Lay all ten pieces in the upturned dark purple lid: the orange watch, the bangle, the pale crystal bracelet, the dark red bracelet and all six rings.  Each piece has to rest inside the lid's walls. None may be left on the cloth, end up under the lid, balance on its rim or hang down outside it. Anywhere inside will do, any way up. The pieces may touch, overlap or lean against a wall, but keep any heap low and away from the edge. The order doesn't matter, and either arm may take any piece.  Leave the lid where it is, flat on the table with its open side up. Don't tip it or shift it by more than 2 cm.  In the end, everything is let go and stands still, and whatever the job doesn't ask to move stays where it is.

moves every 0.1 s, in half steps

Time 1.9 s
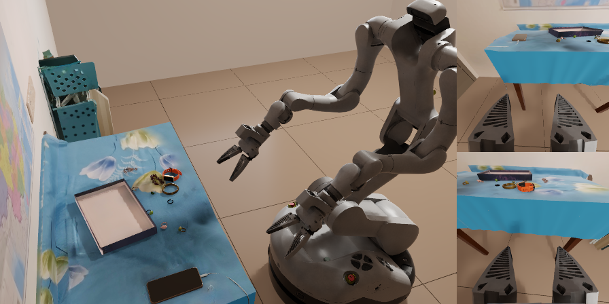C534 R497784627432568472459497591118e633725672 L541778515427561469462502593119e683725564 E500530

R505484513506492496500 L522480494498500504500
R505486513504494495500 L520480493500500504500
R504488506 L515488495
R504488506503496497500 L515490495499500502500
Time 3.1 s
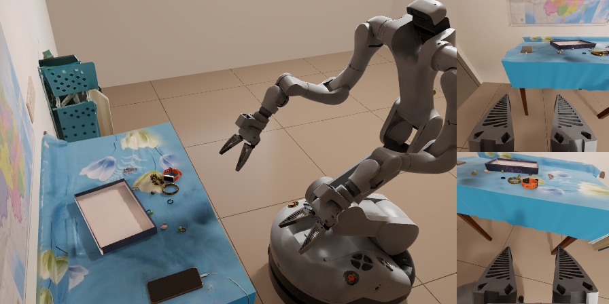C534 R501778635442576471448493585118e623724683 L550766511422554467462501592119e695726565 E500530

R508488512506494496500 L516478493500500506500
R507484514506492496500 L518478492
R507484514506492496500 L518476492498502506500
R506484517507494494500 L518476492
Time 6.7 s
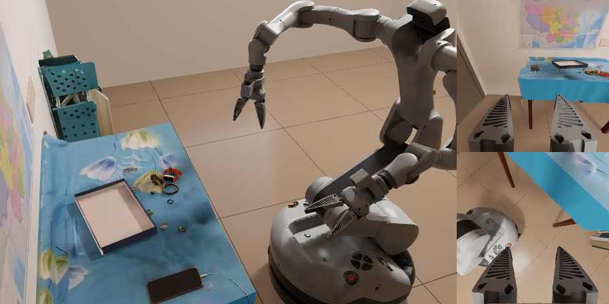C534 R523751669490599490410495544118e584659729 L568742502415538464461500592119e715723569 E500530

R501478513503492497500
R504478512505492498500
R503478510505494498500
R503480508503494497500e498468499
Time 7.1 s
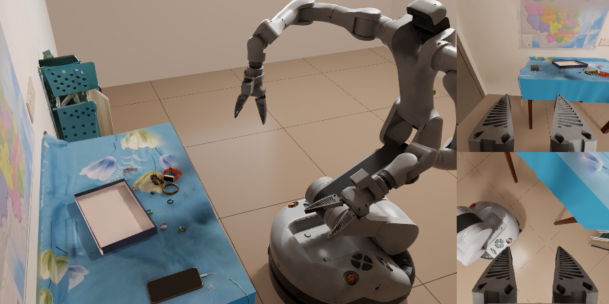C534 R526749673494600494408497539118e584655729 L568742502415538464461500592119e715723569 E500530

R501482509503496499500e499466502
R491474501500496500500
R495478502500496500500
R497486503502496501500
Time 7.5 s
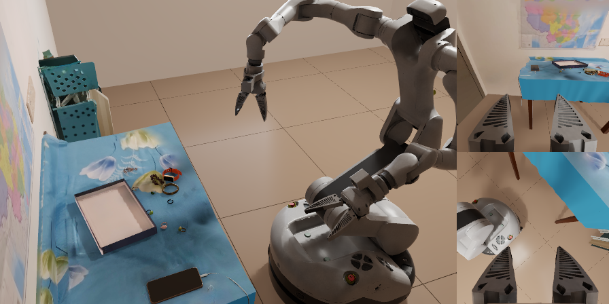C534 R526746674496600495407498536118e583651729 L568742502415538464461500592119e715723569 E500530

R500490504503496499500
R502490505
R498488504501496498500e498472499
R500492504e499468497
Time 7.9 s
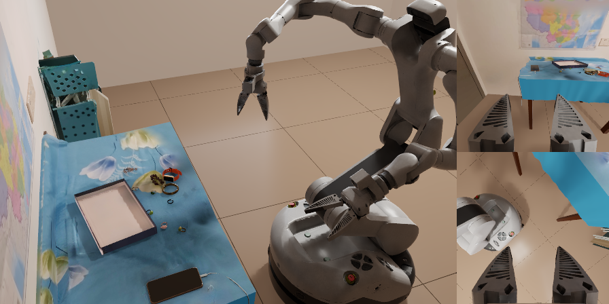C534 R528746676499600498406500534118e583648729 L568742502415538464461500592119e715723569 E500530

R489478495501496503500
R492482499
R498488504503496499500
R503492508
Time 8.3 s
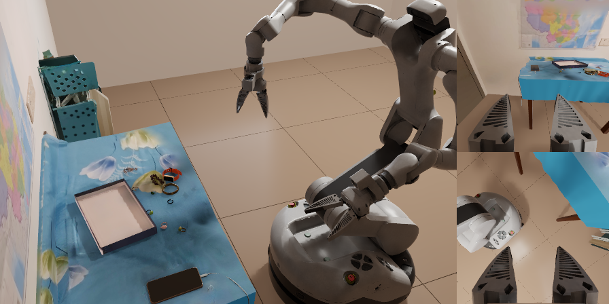C534 R528744677499600499405499532118e583645728 L568742502415538464461500592119e715723569 E500530

R500490504501496498500
R502490505e499472497
R498490504503498499500e500468496
R487480495
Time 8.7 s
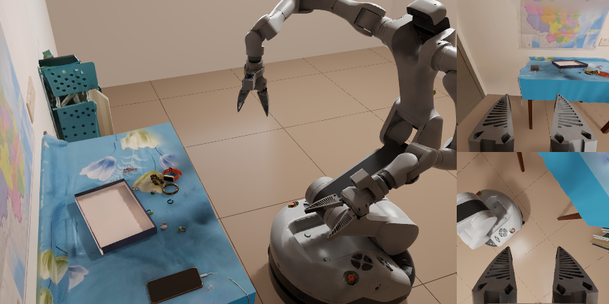C534 R529743679501600500405501531118e583642728 L568742502415538464461500592119e715723569 E500530

R493490495
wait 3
B505501499
B510502499
B514503499
B519503498
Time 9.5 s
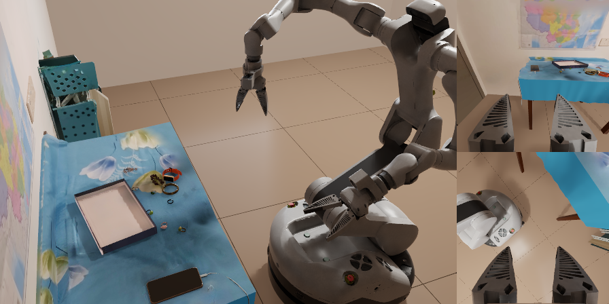C534 R527742678500600500405500531118e582641727 L567742501415538464461500592119e714723568 E500530

B521504498
B522505498
B522505499
B522505499
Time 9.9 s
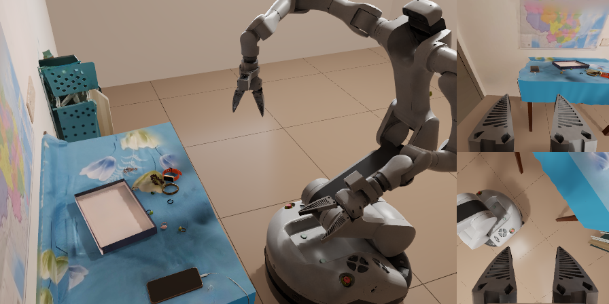C534 R524742676500600500405500531118e578641725 L563742499414538464462500592119e710723566 E500530

B522505499
B522505498
B522506498
B522506499
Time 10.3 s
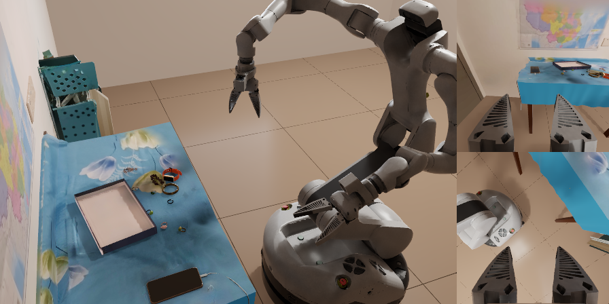C534 R519742673500600500405500531118e574641723 L558742497414538465462500592119e706723563 E500530

B522506499
B522506498
B522505498
B523505498
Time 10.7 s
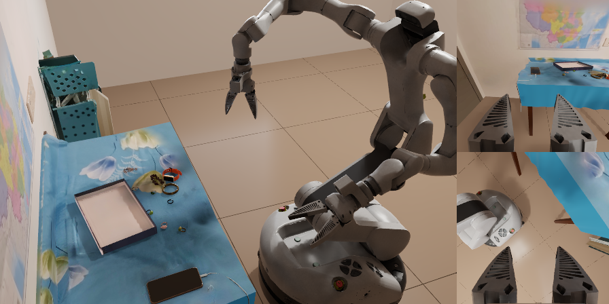C534 R515742671500600500405500531118e570641720 L553742494414538465462500593119e701723560 E500530

B523505499
B523505499
B522506499
B522506498
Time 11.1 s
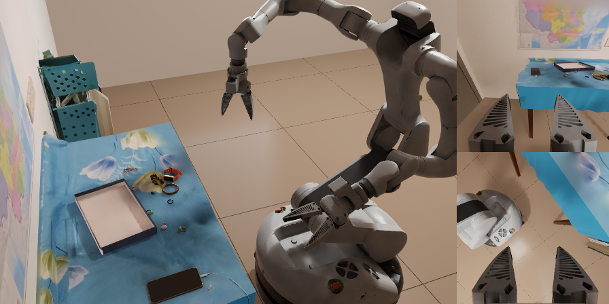C534 R511742668500600500405500531118e566641718 L549742492414538465462500593119e697723557 E500530

B522506498
B522505499
B522505499
B522505499
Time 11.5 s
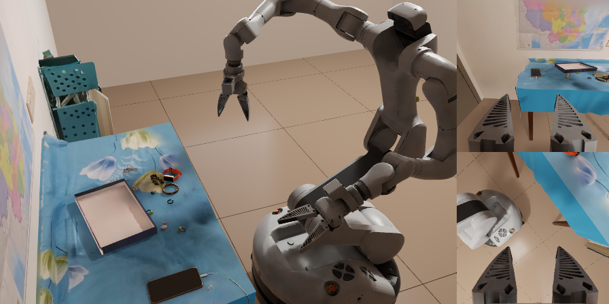C534 R508742666500600500405500532118e563641715 L545742490414538465463500593119e693723555 E500530

B522505498
B522506498
B522506498
B523506499
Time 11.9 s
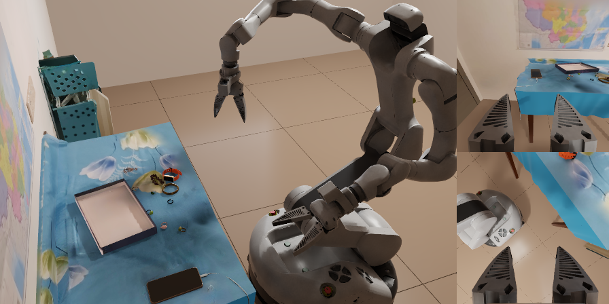C534 R504742664500600500405500532118e559641713 L540742487414538466463500593119e689723552 E500530

B523506499
B523505499
B522505498
B522505498
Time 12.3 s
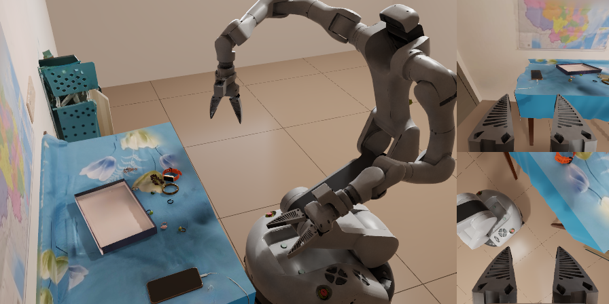C534 R499742662500600500405500532118e554641710 L535742485414538466463500593119e684723549 E500530

B522505498
B522506499
B522506499
B522506499
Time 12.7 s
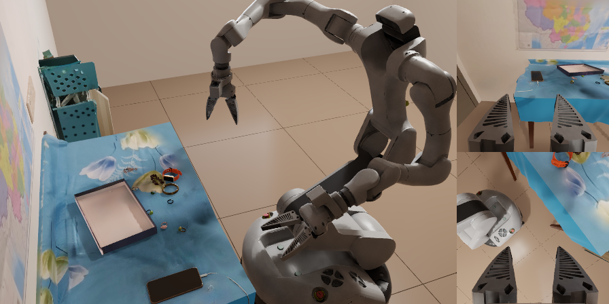C534 R495742659500600500405500532118e550641708 L531742482414538466463500593119e680723546 E500530

B522505499
B522505499
B522505498
B522505498
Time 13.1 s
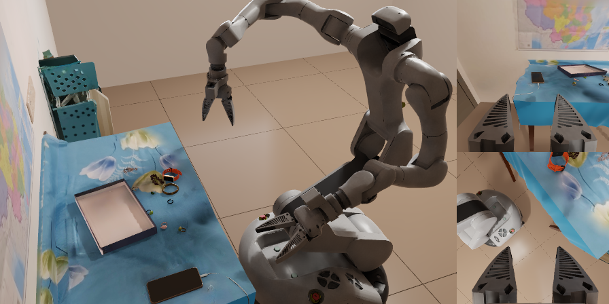C534 R491742657500600500405500533118e547641705 L526742480414538466463500593119e676723544 E500530

B523506498
B523506499
B523506499
B522506499
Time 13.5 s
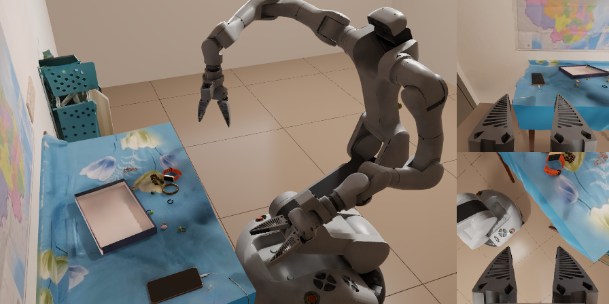C534 R487742655500600500406500533118e543641703 L522742478414538466464500593119e671723541 E500530

B522505498
B522505498
B522505499
B522505499
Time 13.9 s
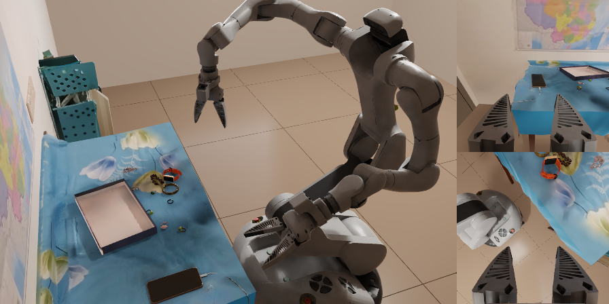C534 R483742652500600500406500533118e539641701 L517742475414538467464500593119e667723538 E500530

B522506499
B522506498
B522506498
B522506498
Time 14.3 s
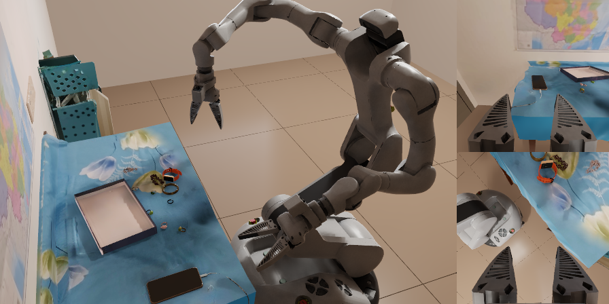C534 R479742650500600500406500533118e535641698 L513742473414538467464500593119e662723535 E500530

B522505499
B522505499
B523505499
B523505499
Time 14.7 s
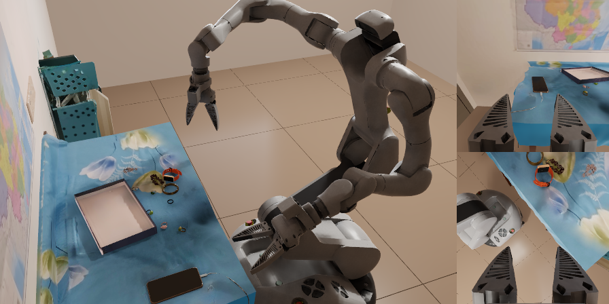C534 R475742648500600500406500533118e531641696 L508742471413538467464500593119e658723533 E500530

B523506498
B522506498
B522506498
B522506499
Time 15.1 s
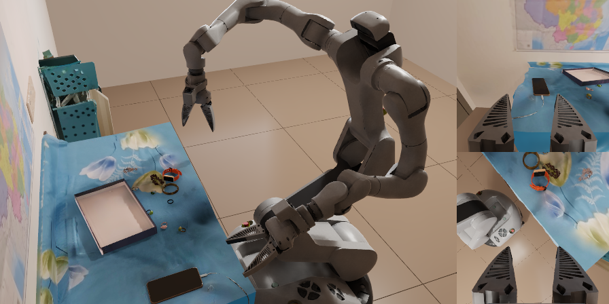C534 R471742646500600500406500534118e527641694 L504742469413538467465500594119e654723530 E500530

B522505499
B522505499
B522505498
B522505498
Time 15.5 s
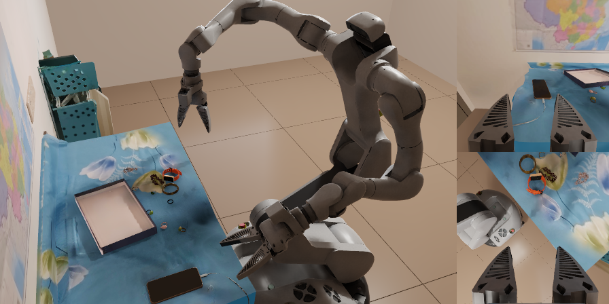C534 R466742644500600500406500534118e523641691 L499742466413538467465500594119e649723527 E500530

B522506498
B522506499
B522506499
B522506499
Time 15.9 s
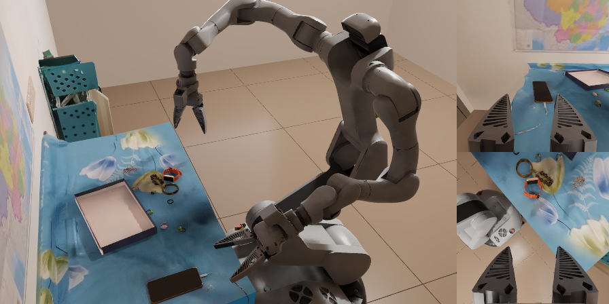C534 R462742641500600500406500534118e519641689 L495742464413538468465500594119e645723525 E500530

B522505498
B522505498
B523505499
B523505499
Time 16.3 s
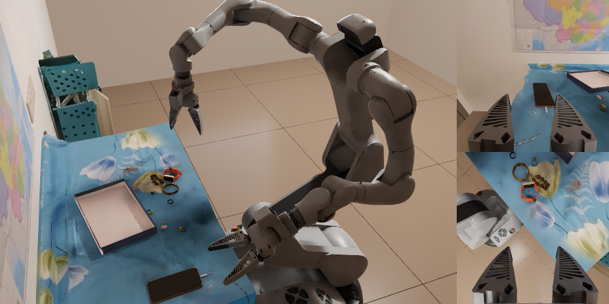C534 R459742639500600500406500534118e515641687 L491742462413538468465500594119e641723523 E500530

B523506499
B522506498
B522506498
B522506498
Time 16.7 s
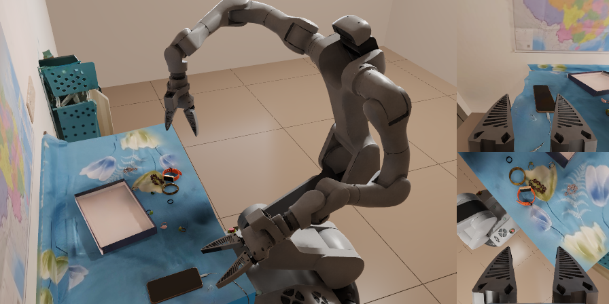C534 R454742637500600500406500535118e511641684 L486742459413538468466500594119e636723519 E500530

B522505499
B522505499
B522505499
B522506498
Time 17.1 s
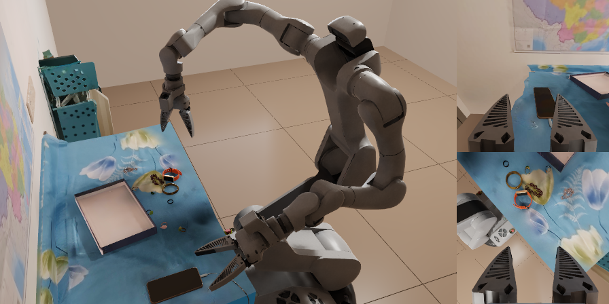C534 R450742635500600500406500535118e507641682 L482742457413538468466500594119e632723517 E500530

B522506498
B522506498
B522506499
B522505499
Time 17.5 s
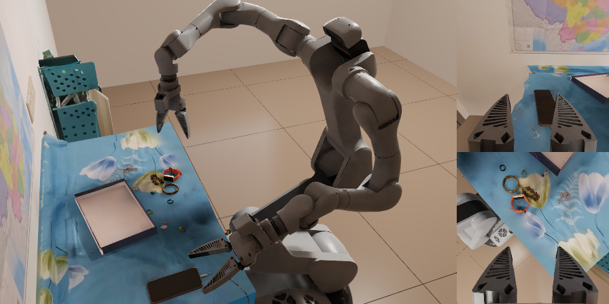C534 R446742633500600500406500535118e503641680 L477742455413538468466500594119e628723515 E500530

B522505499
B522505499
B522506498
B523506498
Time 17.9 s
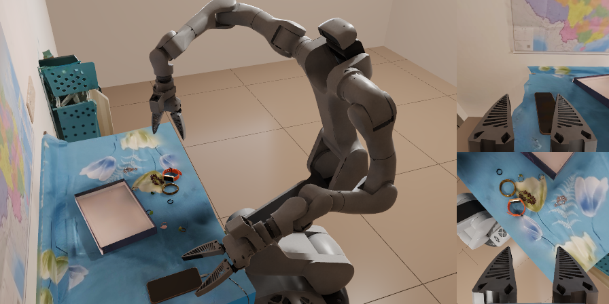C534 R442742631500600500406500535118e499641677 L473742453413538469466500594119e624723512 E500530

B523506498
B523506499
B522505499
B522505499
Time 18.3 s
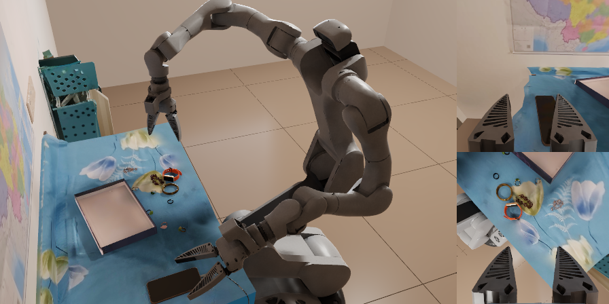C534 R437742628500600500407500535118e495641675 L468742450413538469466500594119e618723509 E500530

B522505499
B522505498
B522506498
B522506498
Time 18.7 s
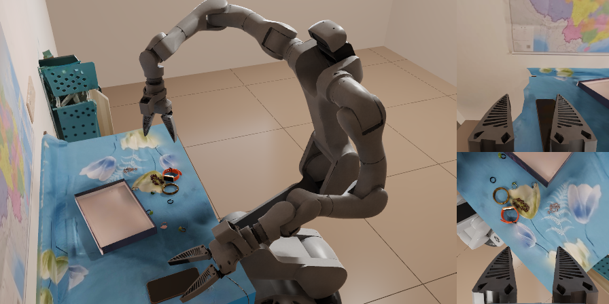C534 R433742626500600500407500536118e491641673 L463742448413538469467500594119e614723507 E500530

B522506499
B522506499
B522506499
B517505499
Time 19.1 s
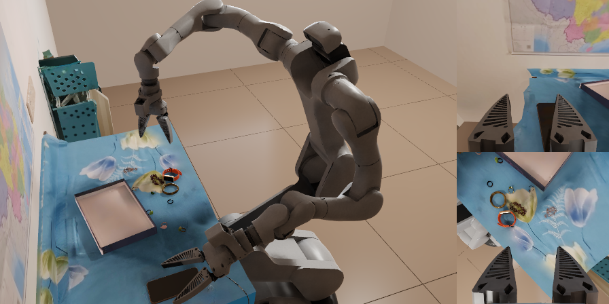C534 R429742624500600500407500536118e487641670 L459742446413538469467500594119e610723504 E500530

B513504499
B508503499
B505502499
hold
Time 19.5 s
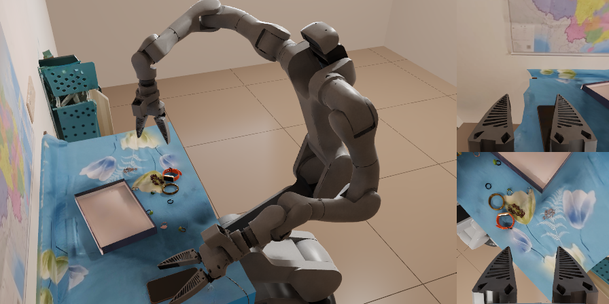C534 R428742623500600500407500536118e485641669 L457742445413538469467500594119e608723503 E500530

hold
hold
hold
R498502489500504500460
R494506479500508500460
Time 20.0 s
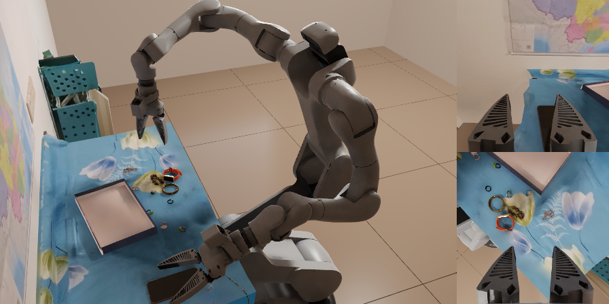C534 R427742621500600500407500538088e484641668 L457742445413538469467500594119e608723503 E500530

R495512477500512500460
R498514476501512498460
R500514481503510499465e481490475
R500512481503510499487e484484473
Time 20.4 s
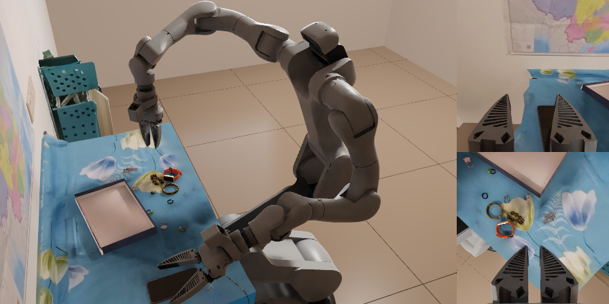C534 R427744617501600500410501544031e481642664 L457742445413538469467500594119e608723503 E500530

R486500472499510502500
R487502470499510502500
R497512478503510499500
R499512478503512497500e483490469
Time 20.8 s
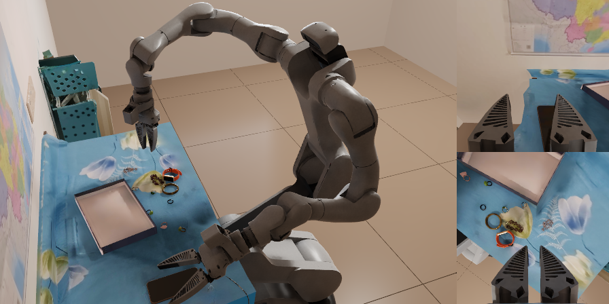C534 R425745611500600500414500552031e477641659 L457742445413538469467500594119e608723503 E500530

R498512476501512498500e483484469
R486498480499506502500
R489500482499506502500
R493504477500508500500
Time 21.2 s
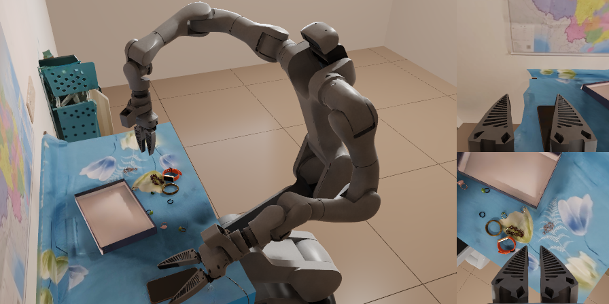C534 R423745607500600499417500556031e475640655 L456742445413538469467500594119e608723503 E500530

R496510475503510499500e488484468
R496512475503512499500e488478466
R480498466501510504500
R483500469499510504500
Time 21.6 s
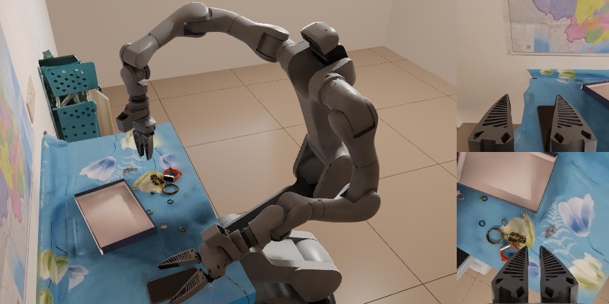C534 R422747602500600500422500563031e472637648 L456742445413538469467500594119e608723503 E500530

R495504484
R498506482500506500500e495478477
R496508475501510498500e493474466
R478496465501510504500
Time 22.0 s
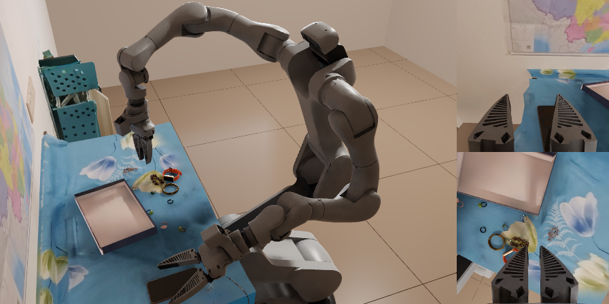C534 R422748598501600500426501568031e471635644 L456742445413538469467500594119e608723503 E500530

R484500467501510503500
R491508471500510500500
R494512475500510500500e494490466
R498508487500506500500e498482476
